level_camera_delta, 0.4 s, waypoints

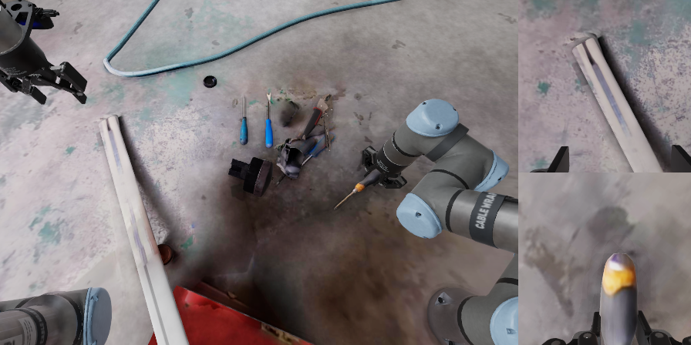R 338 741 300, 1 100 0, 59 -1 -81, 33. L -434 508 390, 0 100 1, 100 0 1, 88. Camera 768, 1 92 39, 100 -1 0

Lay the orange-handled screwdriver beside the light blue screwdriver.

R499464500500500500467 L500500500500500500499
